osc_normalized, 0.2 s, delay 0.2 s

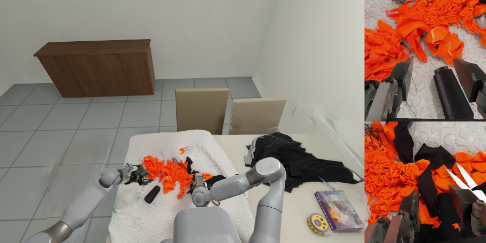R 483 -36 65, 65 2 -76, 2 -100 -1, 40. L 476 249 157, 38 -55 -74, -82 -57 0, 49. Camera -57 47 1202, 69 0 -72, -3 -100 -2

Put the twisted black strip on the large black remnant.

[-0.003, -0.001, 0.000, 0.000, 0.000, 0.000, 0.06, 0.002, 0.001, 0.001, 0.002, -0.001, 0.003, -0.13]
